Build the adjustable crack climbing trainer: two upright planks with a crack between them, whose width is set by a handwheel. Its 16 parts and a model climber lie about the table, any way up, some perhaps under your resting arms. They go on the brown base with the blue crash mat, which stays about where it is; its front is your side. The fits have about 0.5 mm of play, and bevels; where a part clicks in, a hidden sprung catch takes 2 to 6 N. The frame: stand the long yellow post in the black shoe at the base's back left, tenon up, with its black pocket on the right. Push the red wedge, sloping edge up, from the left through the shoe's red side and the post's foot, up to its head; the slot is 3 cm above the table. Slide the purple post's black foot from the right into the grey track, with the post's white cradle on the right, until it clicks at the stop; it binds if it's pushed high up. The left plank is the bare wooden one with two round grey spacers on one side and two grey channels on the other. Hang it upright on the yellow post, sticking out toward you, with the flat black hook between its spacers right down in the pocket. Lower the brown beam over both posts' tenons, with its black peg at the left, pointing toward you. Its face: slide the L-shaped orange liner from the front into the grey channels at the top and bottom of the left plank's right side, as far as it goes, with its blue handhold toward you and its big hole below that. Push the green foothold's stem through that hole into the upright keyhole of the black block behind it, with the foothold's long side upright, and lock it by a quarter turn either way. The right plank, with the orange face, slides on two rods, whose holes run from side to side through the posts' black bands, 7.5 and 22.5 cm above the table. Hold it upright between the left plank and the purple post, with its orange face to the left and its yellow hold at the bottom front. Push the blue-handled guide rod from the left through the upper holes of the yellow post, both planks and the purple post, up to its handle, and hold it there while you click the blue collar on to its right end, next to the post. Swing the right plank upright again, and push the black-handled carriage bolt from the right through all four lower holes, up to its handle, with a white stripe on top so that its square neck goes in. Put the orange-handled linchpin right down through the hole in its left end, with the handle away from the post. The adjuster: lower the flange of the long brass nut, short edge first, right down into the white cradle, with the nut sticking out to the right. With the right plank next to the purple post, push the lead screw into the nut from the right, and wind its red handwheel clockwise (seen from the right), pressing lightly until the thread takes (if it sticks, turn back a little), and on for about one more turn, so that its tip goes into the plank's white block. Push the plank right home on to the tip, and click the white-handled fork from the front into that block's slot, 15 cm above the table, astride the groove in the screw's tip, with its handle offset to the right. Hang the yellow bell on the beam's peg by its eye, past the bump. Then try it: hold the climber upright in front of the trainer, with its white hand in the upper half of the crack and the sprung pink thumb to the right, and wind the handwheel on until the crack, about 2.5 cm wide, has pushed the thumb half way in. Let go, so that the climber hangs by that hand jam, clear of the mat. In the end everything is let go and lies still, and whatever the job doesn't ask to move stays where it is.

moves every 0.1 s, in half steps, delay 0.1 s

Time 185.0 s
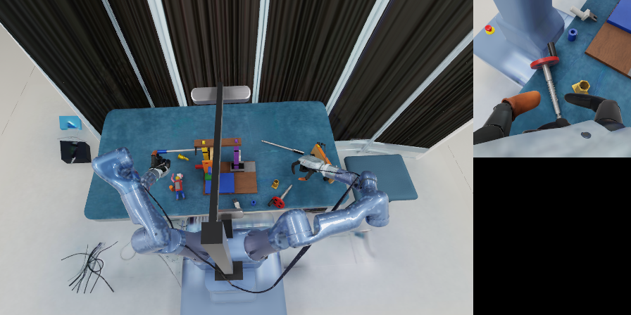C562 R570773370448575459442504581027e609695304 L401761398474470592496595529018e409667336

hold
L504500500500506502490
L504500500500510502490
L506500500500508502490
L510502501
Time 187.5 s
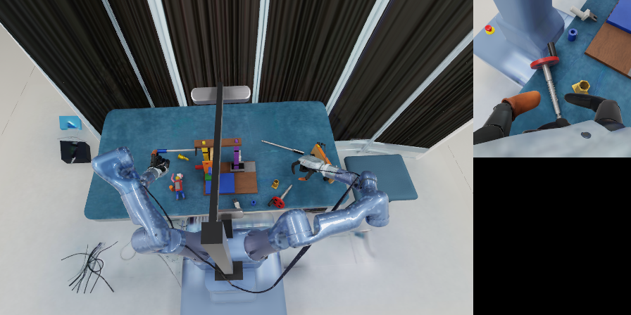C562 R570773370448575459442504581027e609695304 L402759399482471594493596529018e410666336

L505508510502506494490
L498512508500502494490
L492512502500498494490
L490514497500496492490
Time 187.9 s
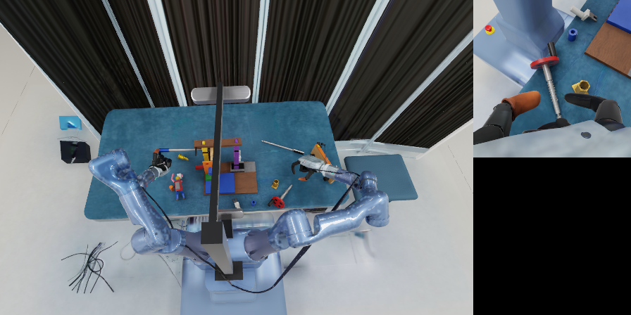C562 R570773370448575459442504581027e609695304 L404761400484471594498596529018e407667335

L490512497500494494490
L494506494500494496490
L495506490500492496490
L495506488500492498490
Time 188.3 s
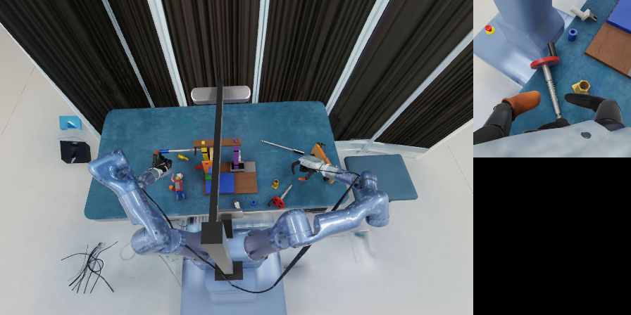C562 R570773370448575459442504581027e609695304 L403763399480471594501595530018e406669336

L494498492500494502490
L494492494498496506490
L494488496498498508490
L494490498500498508490
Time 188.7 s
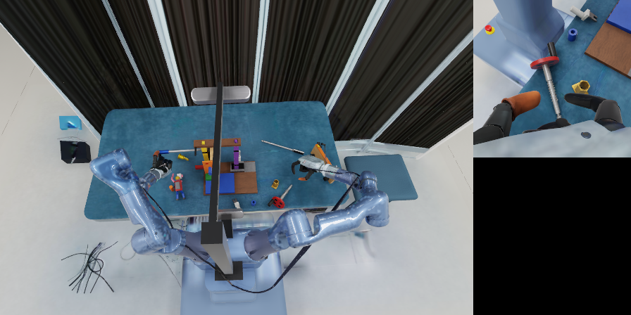C562 R570773370448575459442504581027e609695304 L404761398479471593498596529018e408668336

L498496498
L502500498
L504502498
L504502500
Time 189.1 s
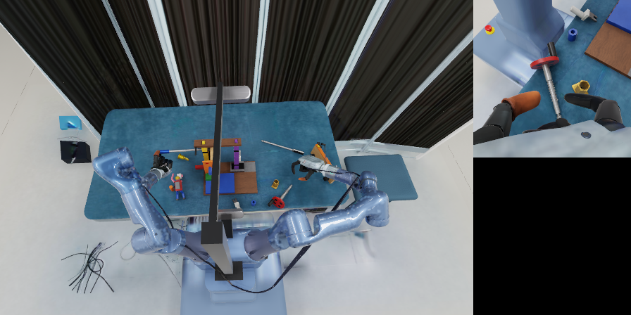C562 R570773370448575459442504581027e609695304 L405761398479470593496595530018e410667337

L504502500
hold
hold
hold
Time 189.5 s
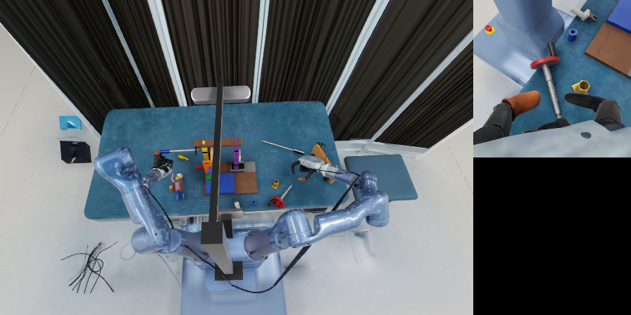C562 R570773370448575459442504581027e609695304 L405761398478470593496595530018e411667337

hold
hold
L502500500500502500490
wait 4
L508500500
L514500501
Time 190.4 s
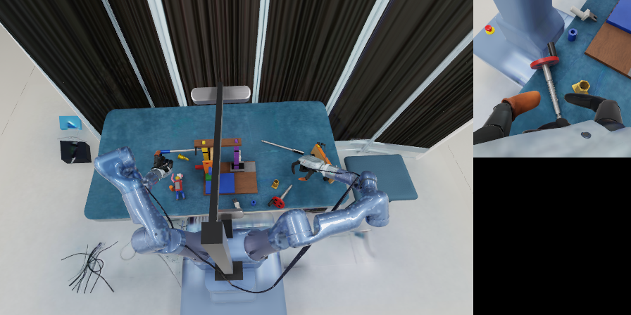C562 R570773370448575459442504581027e609695304 L405761398479470593496595530018e411667337

L520500501
L518500501500506498490
L524502501500510496490
L528500504500508498490
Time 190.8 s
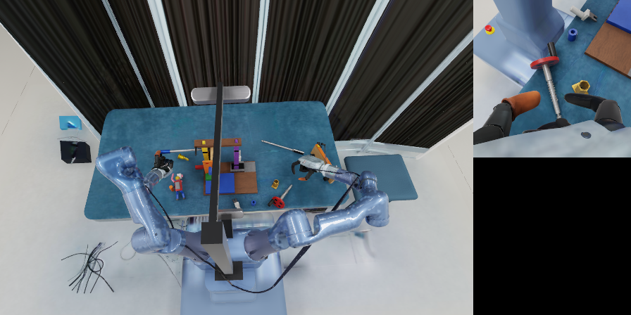C562 R570773370448575459442504581027e609695304 L405761398478470593496595530018e412668338

L534500504
L500500500500500500490
L500500500500500500490
L492498502
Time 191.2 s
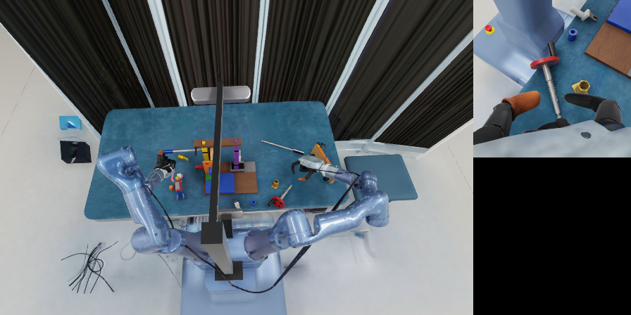C562 R570773370448575459442504581027e609695304 L408761398481470593496595530018e413668338

L494498502
L490498499
L490498499
L498498502
L504498502500494500490
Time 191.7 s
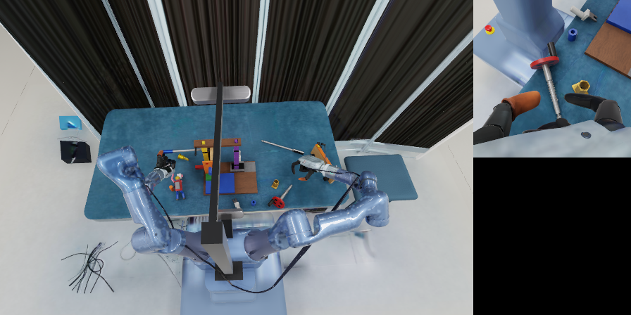C562 R570773370448575459442504581027e609695304 L408761398480470593496595530018e413668338

L510500501
L508500500
L514500501500504500490
L518500501
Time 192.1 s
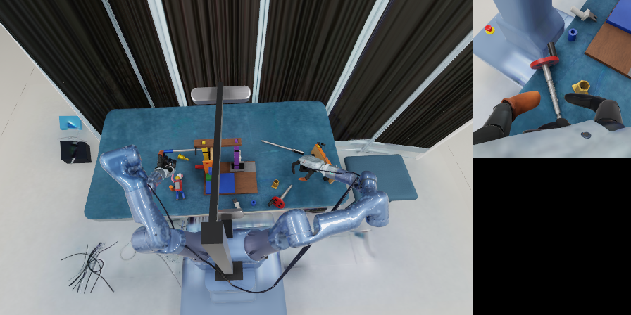C562 R570773370448575459442504581027e609695304 L409761399478470593495595530018e416667339

L522502501
L522502501500502502490
L524502501
L520502501
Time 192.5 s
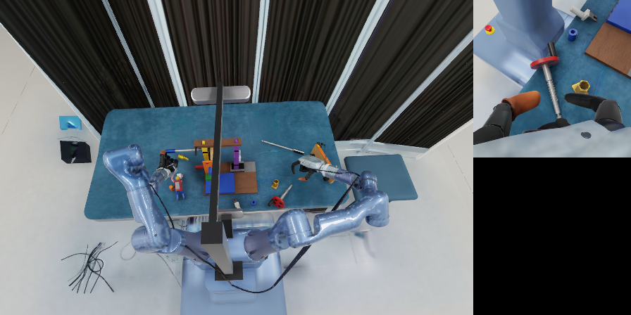C562 R570773370448575459442504581028e609695304 L412761399479470593494595530018e418668340

L514500501
L510500501
L506500500
hold
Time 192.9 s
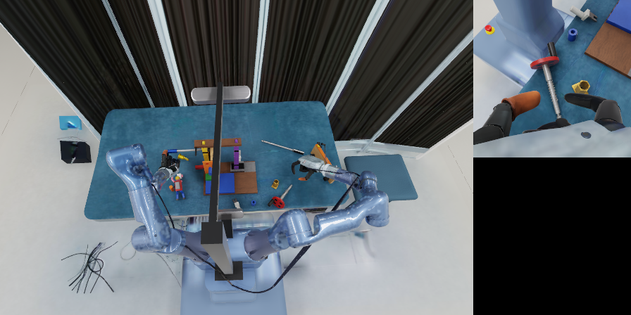C562 R570773370448575459442504581028e609695304 L414761399479470593494595530018e419668340

hold
R523506517496512496510
R544512532494522492510
R554512537495532488507
R546508533495534488500
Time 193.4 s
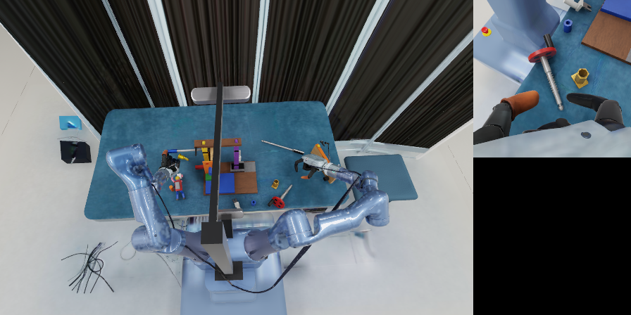C562 R576775375446576463453509588032e609693304 L414761399480470593494595530018e419668340

R543506528495536486500
R543506528495536486500
R541506524495536488500
R539504524495538488500
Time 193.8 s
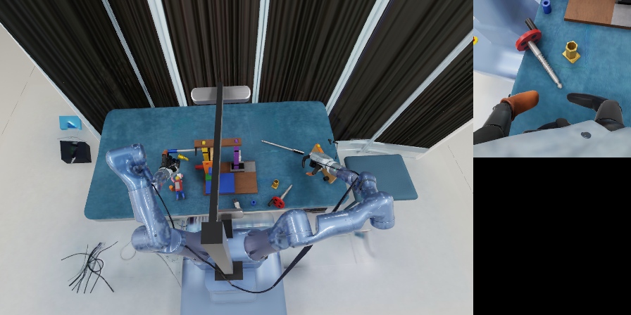C562 R584776380445580474478516596032e609688300 L414761399480470593494595530018e419668340

R537504524495538486500
R537504524495536486500
R537504522497536488500
R535504522497536488500
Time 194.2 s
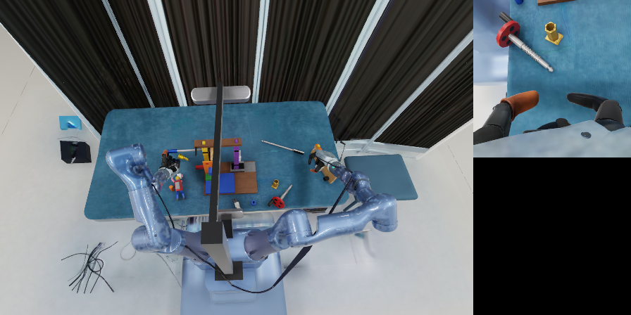C562 R591777385448584485505520598032e609687298 L414761399480470593494595530018e419668340

R533508522497538488500
R531506522497538488500
R531506522499536488500
R533506524499536488500
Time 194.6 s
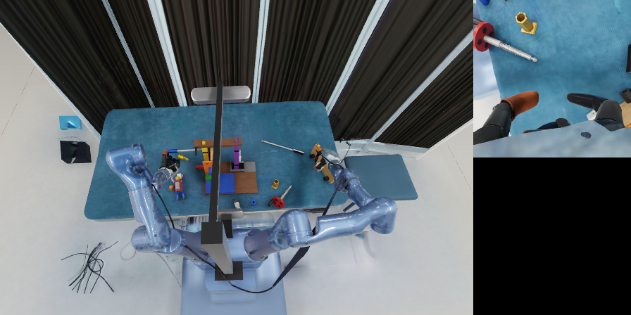C562 R597779390453588497532521592032e609691300 L414761399480470593494595530018e419668340

R529506524499536488500e493516546
R529506524499534488500e489514555
R529508524497532486500
R531510524497536488500
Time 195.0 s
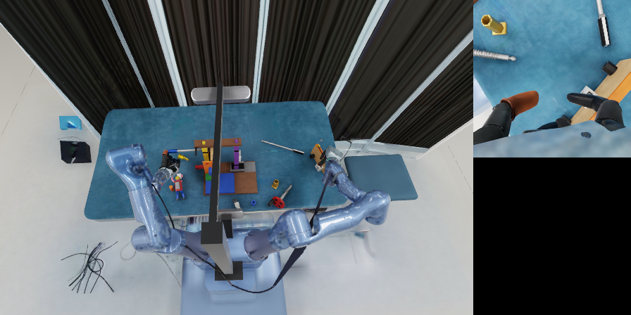C562 R604780395461592507556518581032e607696309 L414761399480470593494595530018e419668340

R529510524497536490500
R529512524499536490500
R529514524499536490500
R527516523497536490500
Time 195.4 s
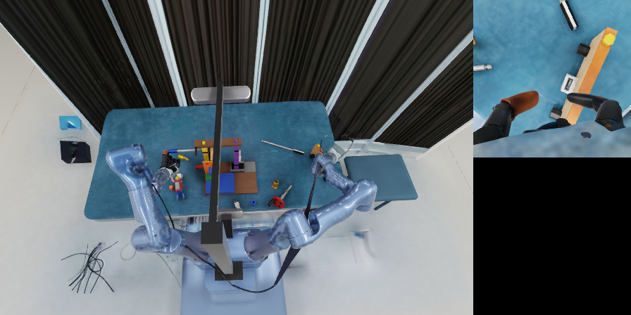C562 R610782400471594515577514563032e602703321 L414761399480470593494595530018e419668340

R525518523499534490500
R517518521498530492500
R513516515498522494500
R507516510498514496500
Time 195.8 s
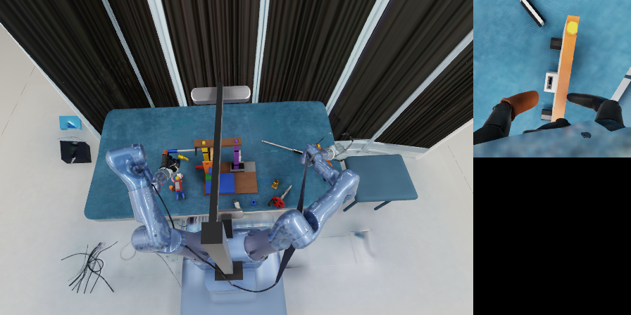C562 R615785405480596520589509545032e595710331 L414761399480470593494595530018e419668340

R504518506498510498500
R500516504498508498500
R502514504498508498500
R502514504498508498500
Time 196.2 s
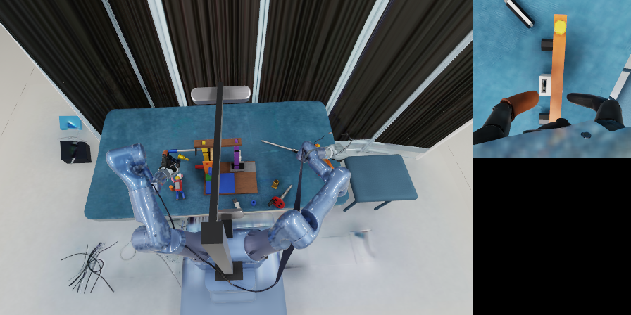C562 R616788406483596520592508539032e590713336 L414761399480470593494595530018e419668340

R502514504498508498500
R500514504498506498500
R500508502
hold
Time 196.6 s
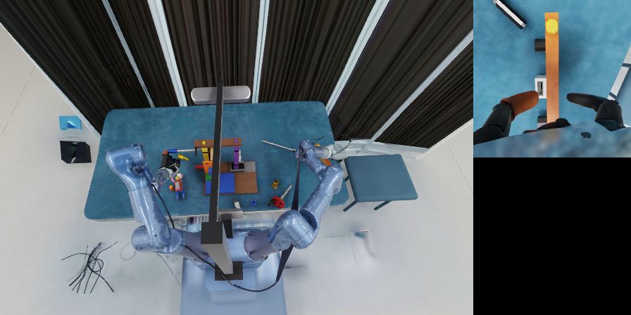C562 R617790407485597520594507535032e586715338 L414761399480470593494595530018e419668340

hold
hold
R498516502
R498534506500498500500
R496538506
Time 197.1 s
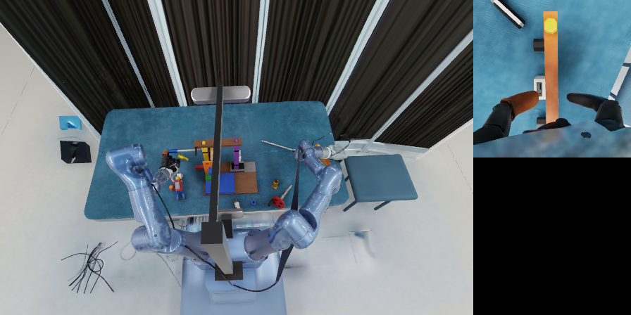C562 R617794407485597520593507535032e585717339 L414761399480470593494595530018e419668340

R496530504
R498522504
R498518504
R498510502502500500465
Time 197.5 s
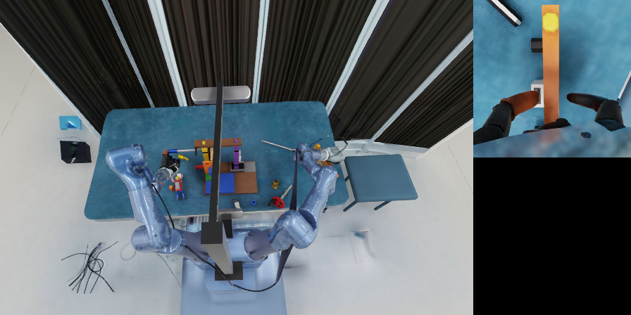C562 R616799408485597520593507535032e583720339 L414761399480470593494595530018e419668340

R500504500502500500465
R502500500500500498490
R500500498500500500489
R500500498500500500489
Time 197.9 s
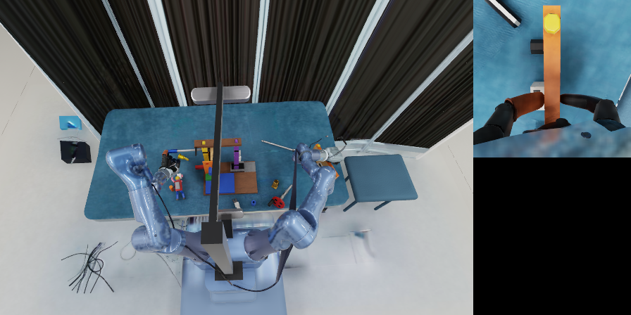C562 R616799408485597521593506536016e582721339 L414761399480470593494595530018e419668340

R500494498
R502486498
R502468500
R506454502
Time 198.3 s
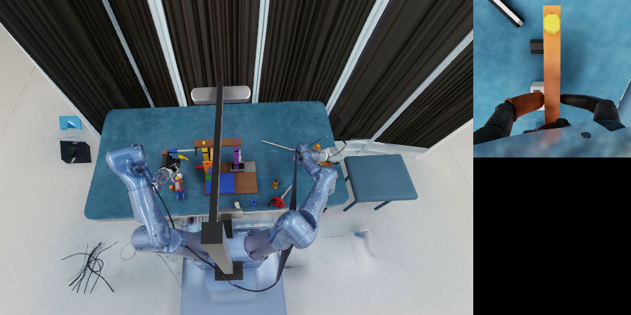C562 R616797407485597520593507536016e583719339 L414761399480470593494595530018e419668340

R506468502
R506488500
hold
R502496500
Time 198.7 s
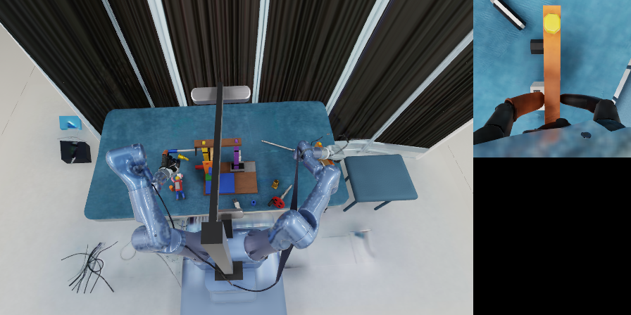C562 R616793408485597520593507536016e585717339 L414761399480470593494595530018e419668340

R502496500
R502496500
R502496502
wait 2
R496484498502490492490
R494468496505478484490
R491466487505472478490
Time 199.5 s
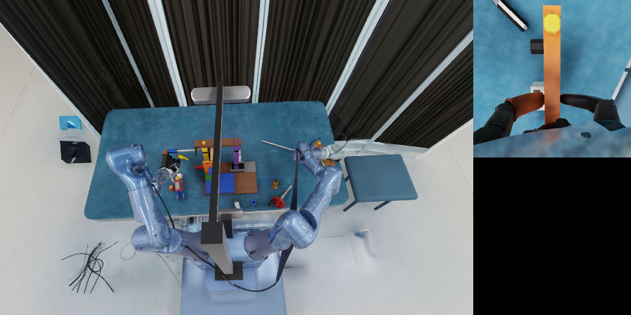C562 R614790408488597522590502543016e587716337 L414761399480470593494595530018e419668340

R489470481505472476490
R479476479505470478490
R479478479507468478490
R475480479507470476490
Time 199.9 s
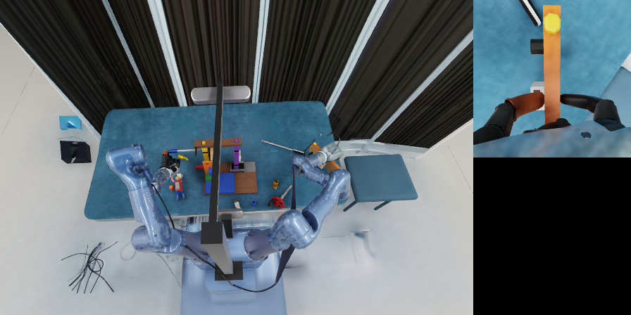C562 R610785404498597525578486561016e593714332 L414761399480470593494595530018e419668340

R471482476507470476490
R463484478509470478490
R463486476507470478490
R459488476507470476490
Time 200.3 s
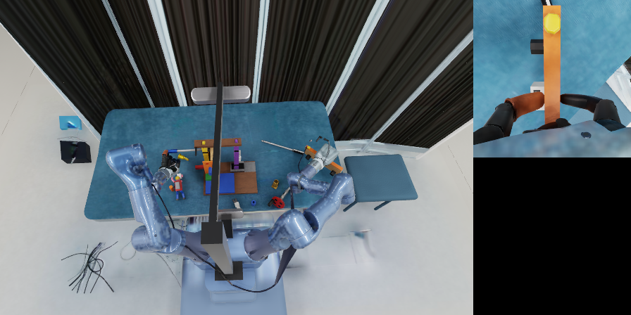C562 R603781400507595532560471575016e596716328 L414761399480470593494595530018e419668340

R455490476509470476490
R451492473509470478490
R449490473509470478490
R447492475509472476490
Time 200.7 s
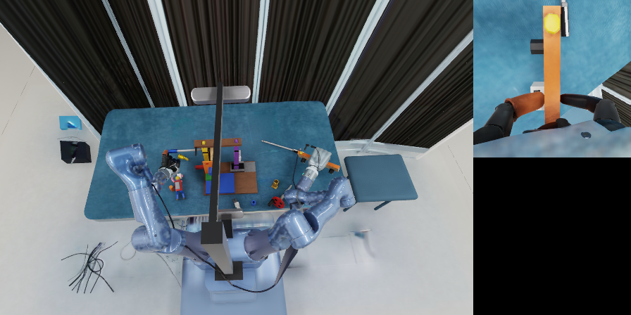C562 R594778395515590540537457583016e595720326 L414761399480470593494595530018e419668340

R445494475511472477490
R443494475511470477490
R443492473509472476490
R441494473509472476490e495536478
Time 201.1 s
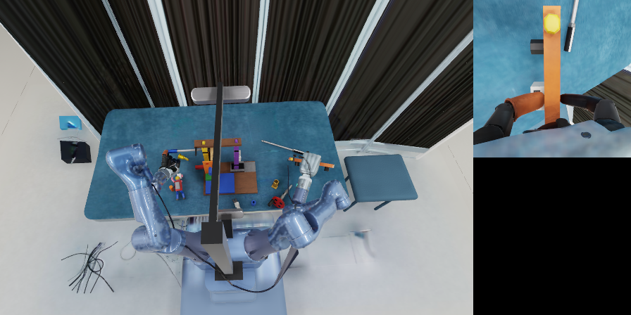C562 R583777390521584550511447584016e593726325 L414761399480470593494595530018e419668340

R437494475511472477490e498538470
R435498472511472479490
R433498472511472479490
R435498474511472477490
